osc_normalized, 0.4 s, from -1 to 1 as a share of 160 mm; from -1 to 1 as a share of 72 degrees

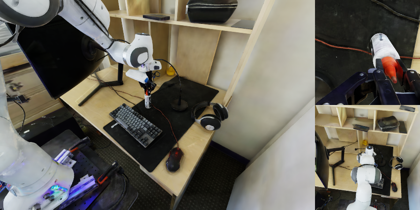R 612 -1 122, 0 1 -100, 4 100 1, 24. Camera 100 -455 617, 60 44 -66, 58 -81 -2

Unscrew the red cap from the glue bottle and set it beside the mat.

[-0.001, -0.002, 0.017, -0.001, -0.005, 0.608, 1.00]
